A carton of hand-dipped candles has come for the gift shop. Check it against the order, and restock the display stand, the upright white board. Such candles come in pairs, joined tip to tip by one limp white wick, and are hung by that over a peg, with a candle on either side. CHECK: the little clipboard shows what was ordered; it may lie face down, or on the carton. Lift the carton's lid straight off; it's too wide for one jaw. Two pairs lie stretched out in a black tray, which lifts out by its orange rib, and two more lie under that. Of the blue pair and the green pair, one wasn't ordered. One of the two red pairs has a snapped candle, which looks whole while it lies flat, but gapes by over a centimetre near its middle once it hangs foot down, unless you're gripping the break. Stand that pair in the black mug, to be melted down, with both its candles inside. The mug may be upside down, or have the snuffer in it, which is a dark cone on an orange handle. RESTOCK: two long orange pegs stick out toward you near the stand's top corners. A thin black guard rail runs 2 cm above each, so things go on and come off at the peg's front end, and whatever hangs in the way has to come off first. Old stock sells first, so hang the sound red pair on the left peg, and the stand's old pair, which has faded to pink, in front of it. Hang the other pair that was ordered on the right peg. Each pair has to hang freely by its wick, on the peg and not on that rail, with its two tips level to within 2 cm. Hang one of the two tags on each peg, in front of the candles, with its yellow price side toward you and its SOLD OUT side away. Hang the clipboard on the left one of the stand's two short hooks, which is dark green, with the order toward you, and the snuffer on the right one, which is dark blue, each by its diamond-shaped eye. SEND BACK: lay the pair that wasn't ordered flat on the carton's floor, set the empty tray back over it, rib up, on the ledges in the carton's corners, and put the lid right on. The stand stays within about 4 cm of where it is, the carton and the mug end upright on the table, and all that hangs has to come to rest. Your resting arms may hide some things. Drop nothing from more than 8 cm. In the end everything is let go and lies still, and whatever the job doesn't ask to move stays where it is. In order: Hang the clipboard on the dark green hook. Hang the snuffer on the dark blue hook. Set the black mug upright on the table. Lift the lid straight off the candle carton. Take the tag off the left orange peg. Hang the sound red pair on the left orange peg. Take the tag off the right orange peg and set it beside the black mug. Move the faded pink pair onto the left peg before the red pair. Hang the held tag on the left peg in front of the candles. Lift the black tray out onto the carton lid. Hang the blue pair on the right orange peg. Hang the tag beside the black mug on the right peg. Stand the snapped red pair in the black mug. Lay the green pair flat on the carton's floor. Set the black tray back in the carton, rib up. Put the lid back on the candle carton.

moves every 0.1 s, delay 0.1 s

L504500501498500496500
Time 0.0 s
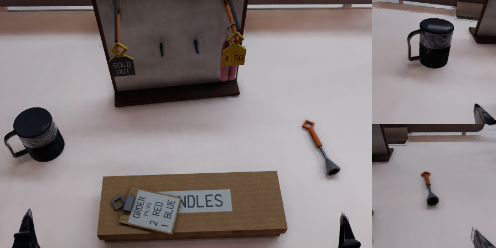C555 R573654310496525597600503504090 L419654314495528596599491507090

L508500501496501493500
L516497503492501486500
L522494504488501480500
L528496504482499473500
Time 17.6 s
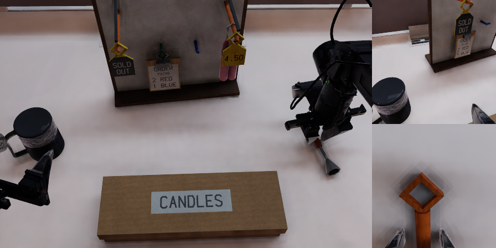C555 R569682364500600499598500520033 L435627330527527593596500472086

R501501502
R501501502
R501501502
R501501501
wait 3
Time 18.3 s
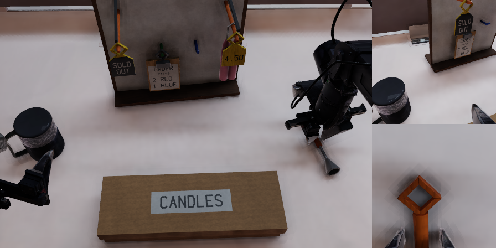C555 R569682364500600500598500520033 L435627330527527593596500472086

hold
R500501500500500500467
R500501500500500500467
R500501500500500500482
R500501500500500500490
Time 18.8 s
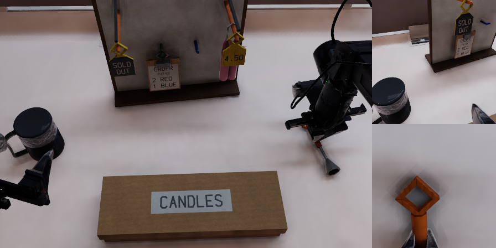C555 R569682364500600500598500520011 L435627330527527593596500472086

R500501500500500501490
R499500500500500501490
R500495499
R500491498
R500479495
R500467492
R494463494505499498490
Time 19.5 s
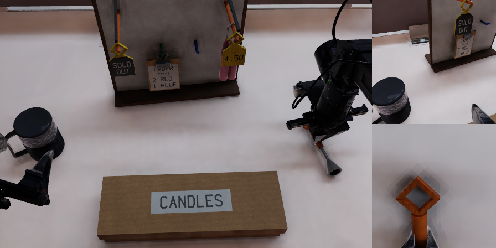C555 R570679363500600499598500520011 L435627330527527593596500472086

R488468496508498497490
R475478503516497494490
R466485510523496493490
R456484517533497492490
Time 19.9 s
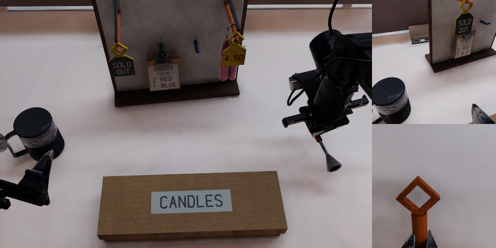C555 R563670361505599511597493524011 L435627330527527593596500472086

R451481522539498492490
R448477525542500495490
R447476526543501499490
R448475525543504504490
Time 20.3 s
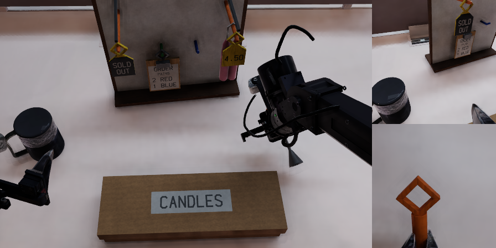C555 R544667365512585552594473522005 L435627330527527593596500472086

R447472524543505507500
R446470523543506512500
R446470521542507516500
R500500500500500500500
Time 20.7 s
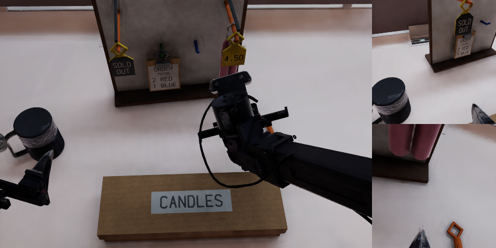C555 R524661371509550586596473505000 L435627330527527593596500472086

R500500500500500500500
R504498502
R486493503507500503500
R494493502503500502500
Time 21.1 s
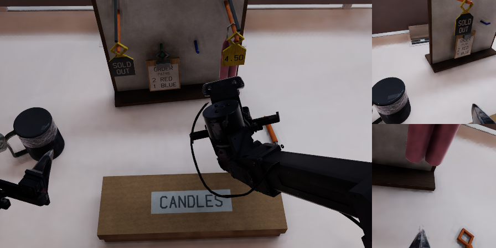C555 R522663371509548587596473505000 L435627330527527593596500472086

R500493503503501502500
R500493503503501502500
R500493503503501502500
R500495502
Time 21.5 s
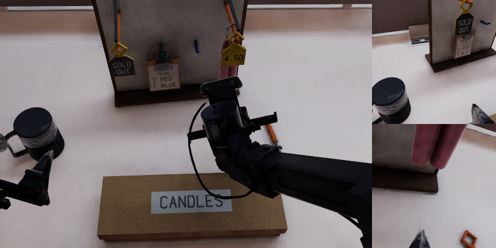C555 R521662372508547588596474505000 L435627330527527593596500472086

R500496501
R500497501
R500498501
R502500498497500500532
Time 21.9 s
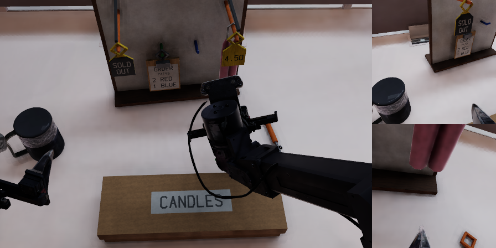C555 R521661372509546588597475504000 L435627330527527593596500472086

R505501495493499499532
R512505488484498499522
R516509483477497499505
R522513476469498499500
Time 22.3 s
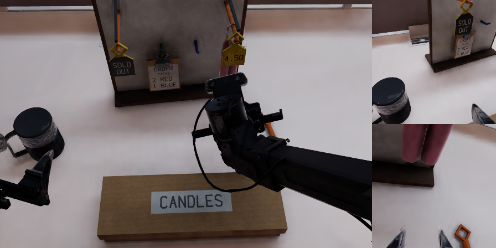C555 R523661371509552585597474506031 L435627330527527593596500472086

R524517471463498500500
R526518467461499502500
R526517465460501504500
R524519466461503505500
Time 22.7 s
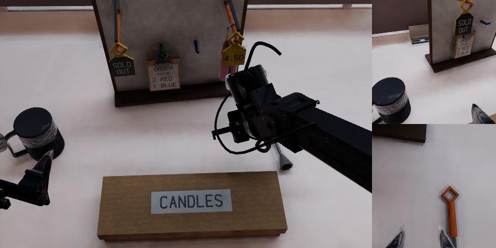C555 R532663364507580559597480515032 L435627330527527593596500472086

R523519466461505506500
R519515481467505506500
R515511494472505506500
R509508509481502504500
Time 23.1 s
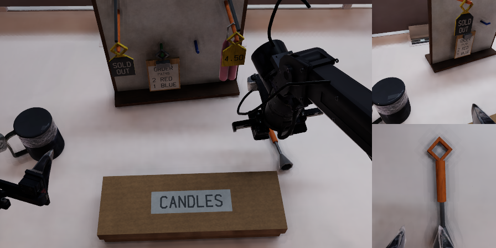C555 R542668359502598517599496513032 L435627330527527593596500472086

R505505517487501502500
R501504516492499501500
R500504509493499501500
R500503500494499501500
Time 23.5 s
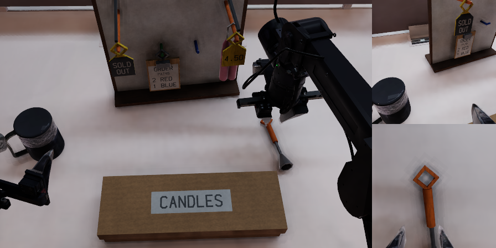C555 R544669369500600508600499510032 L435627330527527593596500472086

R500503492494499500500
R499502491495499500500
R499503493496499501500
R498504493496499501500
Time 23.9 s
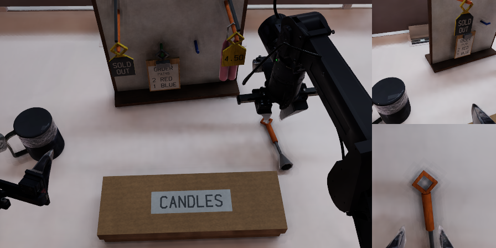C555 R544669370500600506600499510032 L435627330527527593596500472086

R498503493497499501500
R499503494
R499500498
R499496501
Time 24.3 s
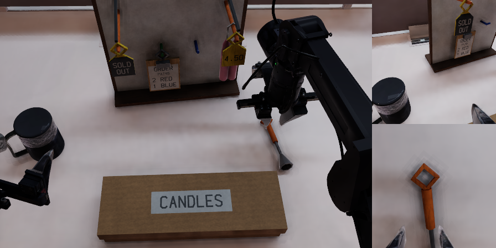C555 R544671367500600502599499510032 L435627330527527593596500472086

R499496501
R499497500
R500500500
hold
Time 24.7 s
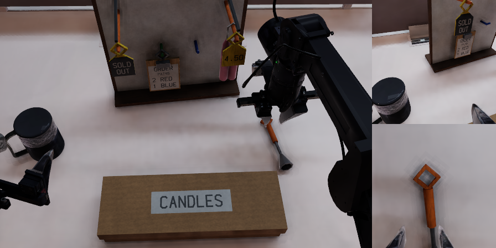C555 R544670368500600503599500510032 L435627330527527593596500472086

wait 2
R501504499499498500500
R502508499498497499500
R504514499498495499500
R505521498497494499500
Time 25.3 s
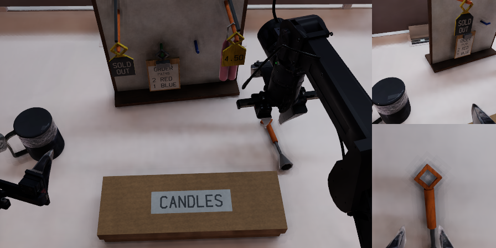C555 R544671368500600502599500513032 L435627330527527593596500472086

R505523499498495499500
R503519501500496500500
R501515502
R500511503
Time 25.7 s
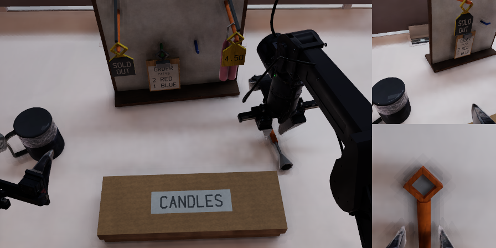C555 R545679366501600499598500519032 L435627330527527593596500472086

R500508502
R501506502
R500502502
R501502501
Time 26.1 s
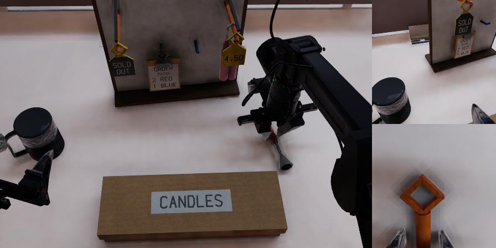C555 R545682367500600500598500520032 L435627330527527593596500472086

R501502500
R501502500
R501502500
R501502500
R501502500
R501502499
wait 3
R500501500499500499468
R500501500499500499468
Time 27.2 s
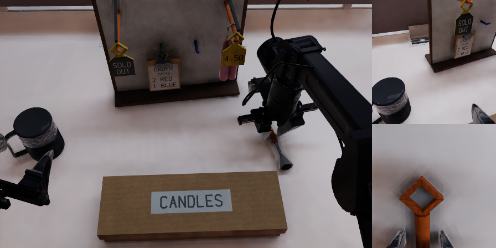C555 R545682367499600500598500519025 L435627330527527593596500472086

R501501498499500499482
R502501498499501499490
R502501498499500499490
R502501498499500499490
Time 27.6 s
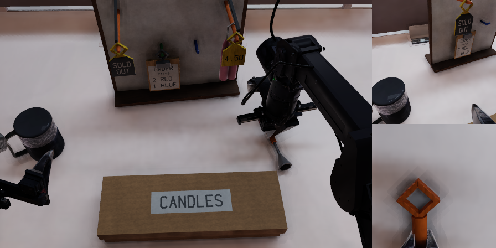C555 R545682368499600500598501520011 L435627330527527593596500472086

R502496498
R501490498500500500490
R500476498507500502490
R498462499514500504490
R496448504526500506490
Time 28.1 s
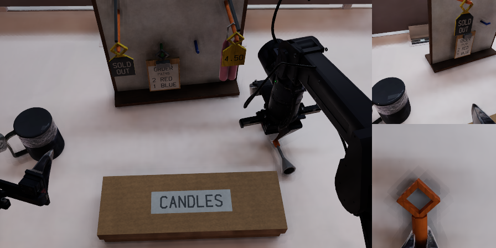C555 R546679364501600500598499520011 L435627330527527593596500472086

R494444507534500508490
R488455511534499506490
R483464515531499504490
R473477518530499501490
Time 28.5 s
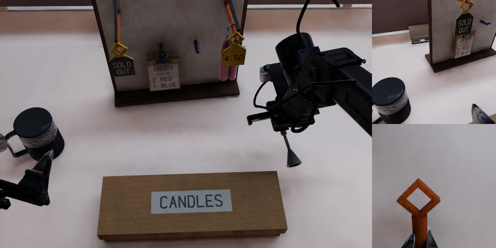C555 R546664363496595530598498520011 L435627330527527593596500472086

R466482520532500499490
R457481524538502499490
R451478526542504500490
R449474528545507504490
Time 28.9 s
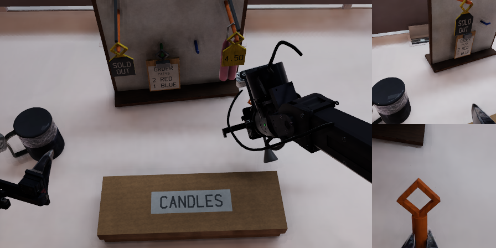C555 R533662366500576565597484518011 L435627330527527593596500472086

R448472527545509508490
R452474526541510512490
R454473526538510515490
R464473525531509514490
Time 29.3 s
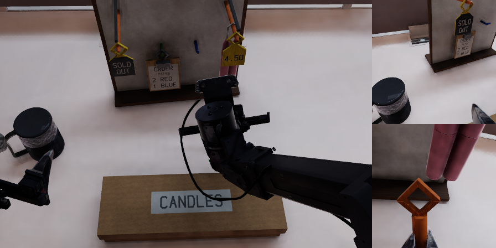C555 R514660374505538592599484501011 L435627330527527593596500472086

R472474523524507513490
R485477519516504510490
R492482515509502507490
R496485509505500504490
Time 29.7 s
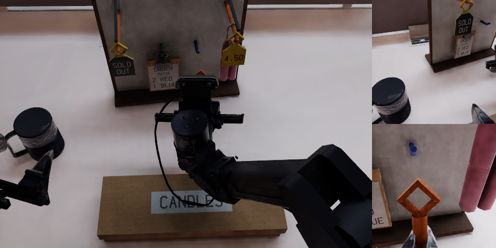C555 R506657380510517598600495491011 L435627330527527593596500472086

R497487505504500503490
R497489503504499503490
R497489502504499503490
R497489502504499503490
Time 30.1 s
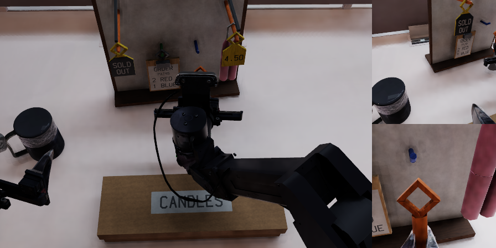C555 R506656382510516598599497490011 L435627330527527593596500472086

R497489502503499503490
R497491502502499502490
R497493501
R498495500
